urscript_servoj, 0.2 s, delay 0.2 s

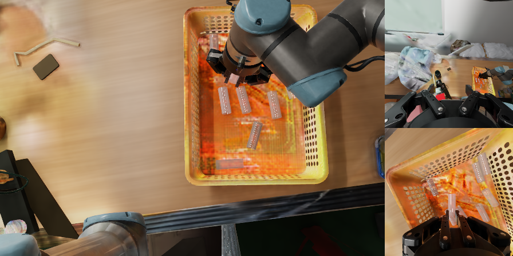R joints 122 -61 95 -127 -79 -119, 456 114 69, -4 19 -98, -48 -86 -15, 21. L joints 0 -87 -27 -158 62 -90, 258 619 707, 47 -4 -88, 0 -100 4, 88. Camera 220 114 906, 17 12 -98, -14 -98 -15
servoj([2.1242, -1.0679, 1.6500, -2.2194, -1.3834, -2.0753]) # right
rq_move(195) # right
servoj([0.0004, -1.5244, -0.4749, -2.7518, 1.0852, -1.5716]) # left
rq_move(0) # left

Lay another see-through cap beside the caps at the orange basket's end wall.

servoj([2.1035, -1.0169, 1.5808, -2.2643, -1.3968, -2.4440]) # right
rq_move(255) # right
